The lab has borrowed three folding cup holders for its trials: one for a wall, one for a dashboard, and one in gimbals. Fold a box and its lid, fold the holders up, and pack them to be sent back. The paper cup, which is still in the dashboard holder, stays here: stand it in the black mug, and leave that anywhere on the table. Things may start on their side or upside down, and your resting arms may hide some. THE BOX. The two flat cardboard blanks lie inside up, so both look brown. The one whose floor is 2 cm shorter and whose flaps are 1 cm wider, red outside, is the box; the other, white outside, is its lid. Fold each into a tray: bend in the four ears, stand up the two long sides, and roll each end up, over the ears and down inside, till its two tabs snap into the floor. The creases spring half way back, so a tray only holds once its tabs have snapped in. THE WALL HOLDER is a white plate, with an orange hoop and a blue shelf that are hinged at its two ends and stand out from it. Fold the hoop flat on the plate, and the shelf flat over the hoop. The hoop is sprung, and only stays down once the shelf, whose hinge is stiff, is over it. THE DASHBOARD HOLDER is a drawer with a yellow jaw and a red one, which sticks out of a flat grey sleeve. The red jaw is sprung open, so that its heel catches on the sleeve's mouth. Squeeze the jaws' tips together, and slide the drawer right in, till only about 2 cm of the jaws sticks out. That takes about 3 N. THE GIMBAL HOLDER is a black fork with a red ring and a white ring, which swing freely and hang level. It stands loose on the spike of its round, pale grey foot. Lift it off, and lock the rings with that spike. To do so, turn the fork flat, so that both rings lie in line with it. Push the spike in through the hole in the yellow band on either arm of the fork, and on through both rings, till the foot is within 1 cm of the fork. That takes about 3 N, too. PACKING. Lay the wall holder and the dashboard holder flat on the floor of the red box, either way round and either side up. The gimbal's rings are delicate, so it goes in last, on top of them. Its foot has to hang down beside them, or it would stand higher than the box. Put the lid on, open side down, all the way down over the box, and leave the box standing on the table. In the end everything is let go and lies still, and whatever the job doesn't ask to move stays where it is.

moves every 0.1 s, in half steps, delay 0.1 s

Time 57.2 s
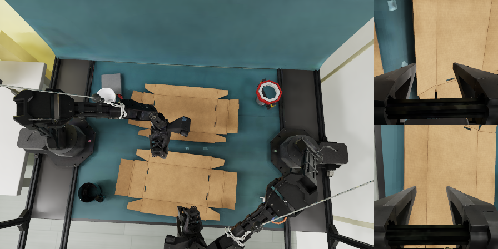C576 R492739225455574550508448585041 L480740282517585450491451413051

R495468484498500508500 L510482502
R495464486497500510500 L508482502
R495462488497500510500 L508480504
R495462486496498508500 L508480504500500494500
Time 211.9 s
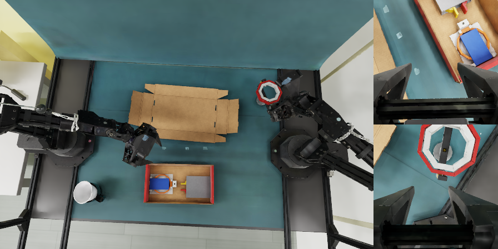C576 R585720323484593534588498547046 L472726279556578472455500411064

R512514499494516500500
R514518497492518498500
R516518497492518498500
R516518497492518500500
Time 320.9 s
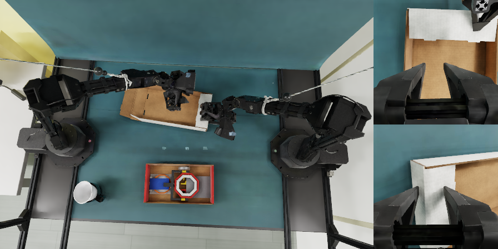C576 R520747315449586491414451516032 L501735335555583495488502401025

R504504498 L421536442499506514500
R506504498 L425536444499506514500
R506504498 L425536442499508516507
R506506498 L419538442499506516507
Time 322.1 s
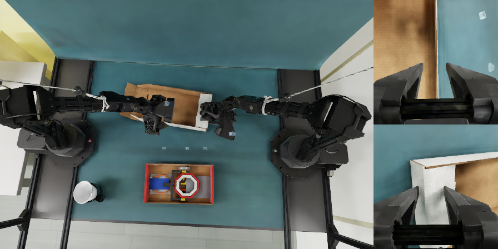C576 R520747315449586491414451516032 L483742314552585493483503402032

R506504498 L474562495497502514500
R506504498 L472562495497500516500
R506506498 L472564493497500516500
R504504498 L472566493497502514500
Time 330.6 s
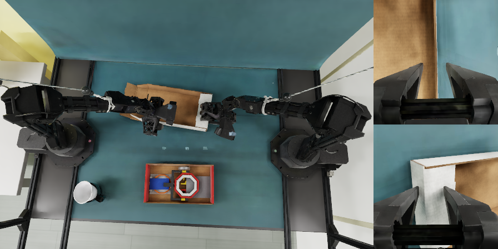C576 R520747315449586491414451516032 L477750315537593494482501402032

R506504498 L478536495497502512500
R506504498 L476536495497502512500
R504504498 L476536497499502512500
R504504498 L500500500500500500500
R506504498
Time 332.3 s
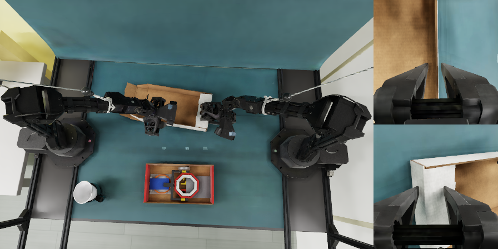C576 R520747315449586491414451516032 L479749315542591495483503402017

R506504498 L476538495498500510495
R506506498 L476536495498500510500
R504504498 L478534497498500510500
R506506498 L476536497499502512500
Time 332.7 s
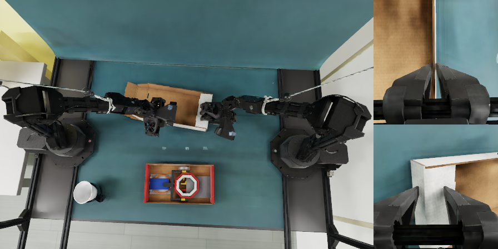C576 R520747315449586491414451516032 L479749314542591495483503402002

R504504498 L476536497499502512499
R506506498 L478536497499502512499
R504504498 L478536495497502512499
R506504498 L478536497499502512499
R506506498 L478536497499502512499
R504506496 L478536497499502512499
R506506498 L478536497499502512499
R506506498 L478536497499502512499
R506504498 L478536497499502512499
R506506498 L478536497499502512499
R506506498 L478536497499502512499
R504504498 L478536497498502510499
R506504498 L478536495499502512499
R506506498 L478534497499502512499
R506506498 L478534495498502510499
R506506498 L478532495498502510499
R506506496 L478534495498502510499
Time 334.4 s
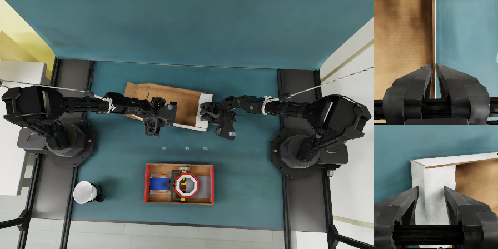C576 R520747315449586491414451516032 L479749314542591495483503401002

R506504498 L478534495498502510499
R506506498 L478534495498502510499
R506506498 L480534497498502510499
R506504498 L480534497498502510499
R506504498 L478534497498502510499
R506506498 L478534495498502510499
R506506498 L478534497498502510499
R504502498500500504490 L478534497498502510499
R504502498500500510490 L478534497498502510499
R504502496501498514490 L478534497498502510499
R504502498499500516490 L478534497498502510499
R502500498495508516514 L478534497498502510499
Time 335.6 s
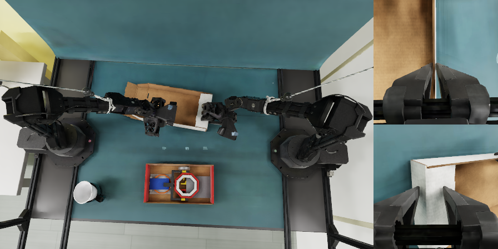C576 R520747315444582491417446514030 L479750314542591495483503401002

R502500498491514516507 L478534497498502510499
R502498498493512510500 L480532497498502510499
R502498500496508506500 L478534497498502510499
R504498498 L476534497499502512499
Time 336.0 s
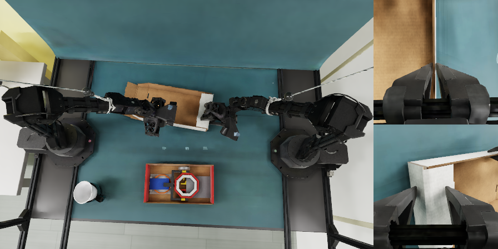C576 R520748315437578491423440519037 L479750314542591495483503402002

R502496500 L478534495499502512499
R502496498 L478534497499500512499
R502496498 L478534497499502512499
R502496498 L478534497498502510499
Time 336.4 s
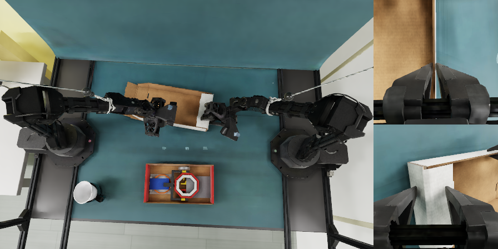C576 R520748315437577491423439520037 L479750314542591495483503402002

R502496500 L478532497498502510499
R502496498 L478534497497502510499
R502496498 L478534497497502512499
R502496498 L478534497499502512499
R502496498 L478534497498502510499
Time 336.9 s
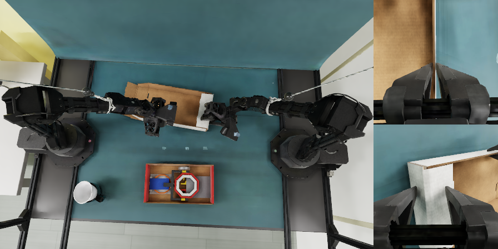C576 R520748315437577491423439520037 L479750314542591495483502402002

R502496500 L478532497498502510499
R502496498 L478534497498500510499
R502498498502498496500 L478534497498500510499
R500502500504496492500 L478534497499500512499
R494502500506492492500 L478534497499502512499
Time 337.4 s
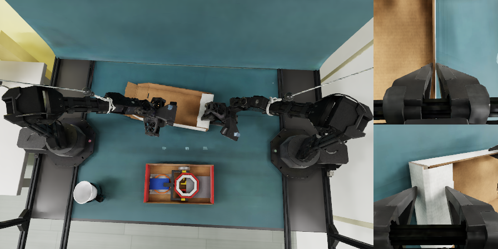C576 R521748315438578491422441520037 L479750314542591495483503402002

R490502500506490492500 L476534497499502512499
R490504500503492488500 L478532497497502510499
R490504498499494486500 L478532497497502510499
R490504498499494486500 L478534495498502510499
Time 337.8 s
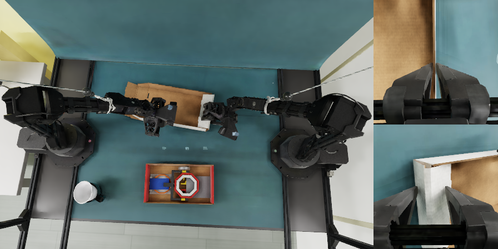C576 R521749316444583491418446518037 L479750314542591495483503402002

R492506496499494486500 L478534495499502512499
R492506496499496486495 L476536495499502512499
R492504496499496486495 L478534497499500512499
R494502496500496490500 L478534497498500510499
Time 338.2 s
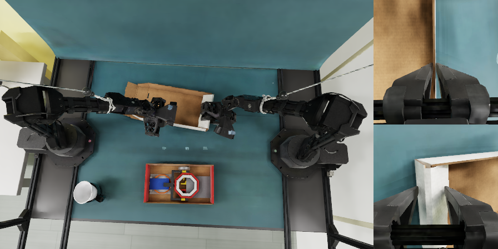C576 R520750316452587490413454518034 L479750314542591495483503402002

R496502496500496494500 L478534497497502510499
R494502494 L476534495497502512499
R494502494 L476534497499500512499
R494500494 L478532497498500510499
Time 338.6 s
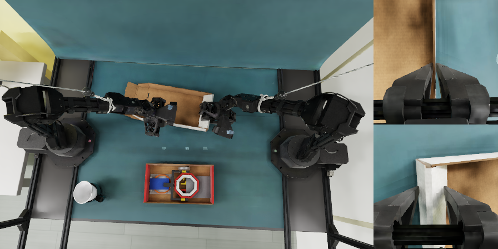C576 R520751316455589489412457518033 L480750314542591495483503402002

R494500494 L478534497498500510499
R494500494 L476534497497502512499
R494500496 L478534497497500512499
R494500494 L478534497499500512499
R494500494 L478534497498502510499
R494500496 L478532497497502510499
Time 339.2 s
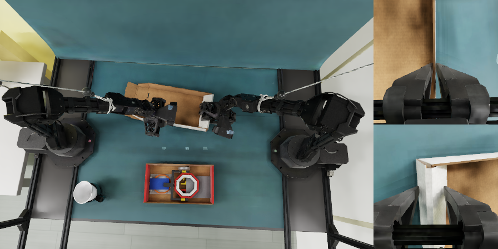C576 R520751316455589489411457518033 L480750314542591495483503402002

R494498494 L476534495497502512499
R494498494 L478534495497500512499
R494498494 L476534495499500512499
R492500494 L476534497498500510499
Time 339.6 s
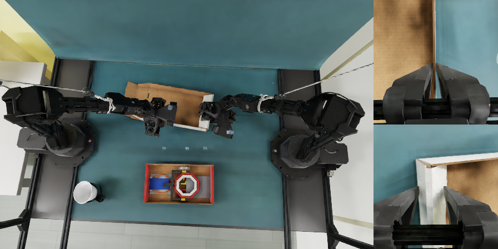C576 R520751316455589489411457518033 L480750314542591495482503402002

R490502497500498498500 L478534497497500510499
R490504497500496496500 L478534497497500512499
R490502497500498494500 L478532497499502512499
R492504496500498490494 L476534495497500512499
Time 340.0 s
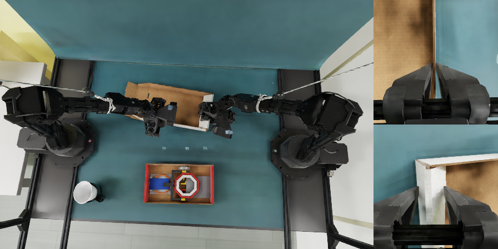C576 R520752316457589489411459518032 L480750314542591495482503402002

R492504496499498488494 L476532497497500510499
R494506496499496486493 L476534497497500510514
R494504498499496486495 L476534495497500512512
R496504498497496480493 L478530495498500510508
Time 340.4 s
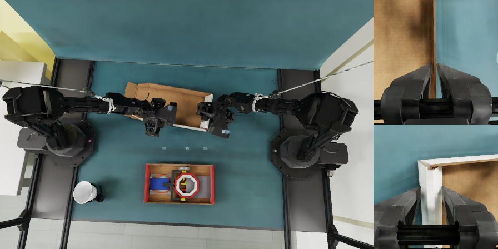C576 R520753316464593487408467519026 L479751314541591495482502402009

R498502496495496474495 L482524497498502508500
R500504496493494470493 L484522499498500506500
R500502496491494470495 L486520499498500506500
R502502496493494474490 L484522499498500508500
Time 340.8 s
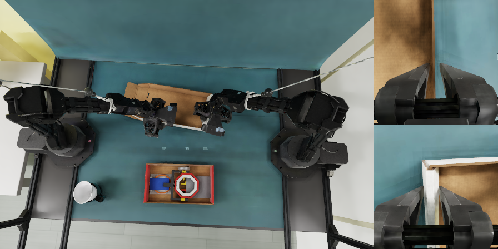C576 R521754316480596483403483520018 L478751314540591495482502402013

R504500496497496478492 L484522499498500508500
R506498496497496482491 L486520499498500506500
R506498496497496482493 L486518499498500506500
R502498496499498488490 L486518499498498506500
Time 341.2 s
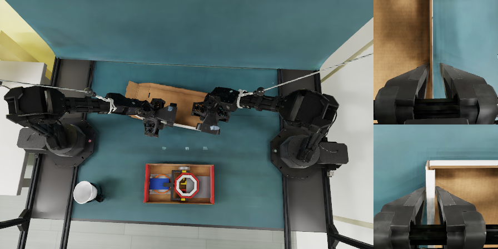C576 R523755315493598479402498519009 L478752314540592494482502402013

R500498498500498494492 L486518499498500506500
R496496498502498498493 L486520499498500506500
R496498498502498500493 L486520499498498506500
R496498498 L486520499498500506500
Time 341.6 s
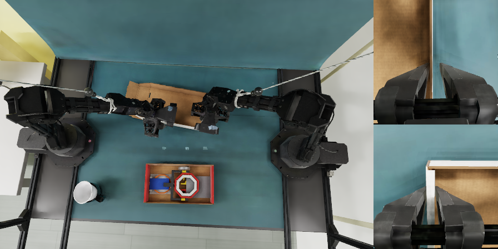C576 R523755315497598479402502519008 L478752314540592495482502402013

R496496498 L486518499498500506500
R496498498 L486518499498500506500
R496496498 L486518499498500506500
R496496498 L486518501498500506500
R494496498 L486520499498500506500
R496496498 L486518497498500506500
R496496498 L486518499498500506500
R496496498 L486520499498500506500
R496496498 L486518499498500506500
R496498498 L486518499498500506500
R496498498 L486518499498500506500
R496496498 L486520499498500506500
R496496498 L486518499498500506500
R496498498 L486518499498500506500
R496498498 L486520499498500506500
R496502498 L486492499498500506511
R496506498 L488464499498500506511
R496506498 L492438500500500504517
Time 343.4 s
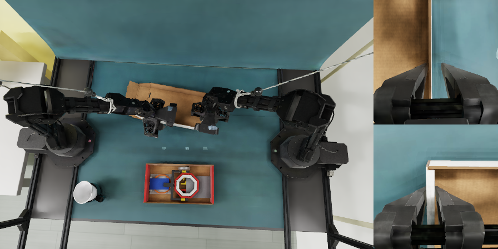C576 R523755315498598479402502519008 L477751313538592494482501402020

R496506498 L498428504500500502512
R496506498 L498454504500500502507
R496506498 L498482504
R506506502500494502493 L479500527500496506500
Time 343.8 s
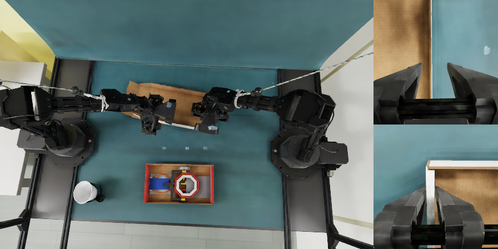C576 R523755315498598479402502519008 L477740313538592494481501402035

R514506503500488502493 L465502554500494508500
R518504505500488500493 L457502566500492508500
R526504509498488498493 L451506570498490508508
R533504510498488498493 L447510569498492510508
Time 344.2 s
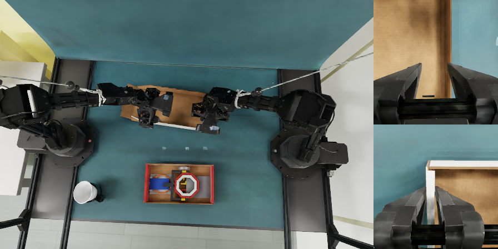C576 R523755315497598479401500514008 L473739321536593496484502401037

R535504512498488498493 L447512563498492510500
R537504514500490498493 L447512563497492510500
R537504516500490498493 L447510563497492510500
R535502516500490498493 L449510559496492508500
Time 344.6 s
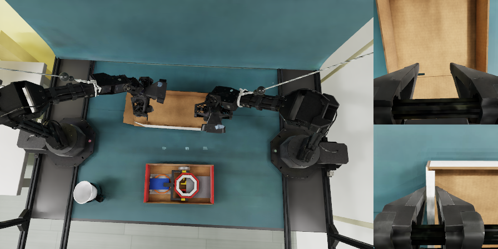C576 R527755316499598478400500507008 L467739331533594497487501401043

R527504513 L466508540498494506500
R520504509 L474508531498496506508
R516504507 L475506529498498506508
R516504505 L476506533498496506500
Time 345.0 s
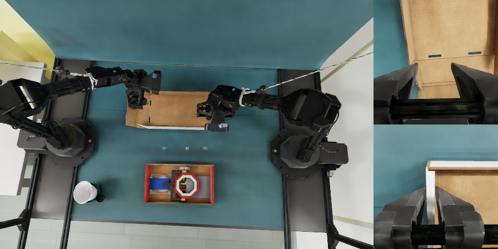C576 R529755317500598479400500502008 L460739340530595498491500400048

R514504505 L478508531498496504500
R514504505 L481512523
R512504507 L483512519498498504500
R514502507 L485510517496496504500
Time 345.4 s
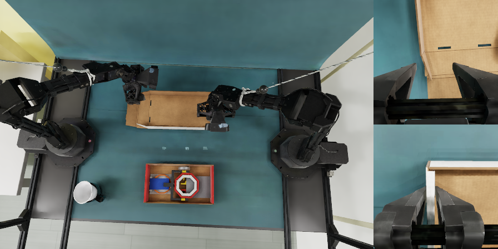C576 R529755317500598479400500502008 L457739344530596499492501400050

R514504505 L485512517496496506500
R512504505 L483514517496498506500
R514504505 L487514513496498504500
R514502507 L488514509
